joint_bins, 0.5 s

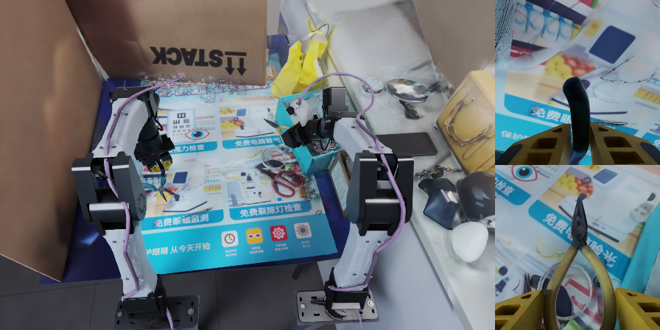R joints -2 110 83 -29 -35 -33, 476 -151 132, 48 56 -67, 70 -71 -9, 50. L joints 2 115 105 -85 2 -25, 363 233 129, -9 -4 -100, 45 -89 0, 13. Camera -114 12 837, 56 -3 -83, -4 -100 1

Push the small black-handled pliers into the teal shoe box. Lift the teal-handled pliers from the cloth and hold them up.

110 135 143 132 152 153 20 109 137 142 126 132 86 0
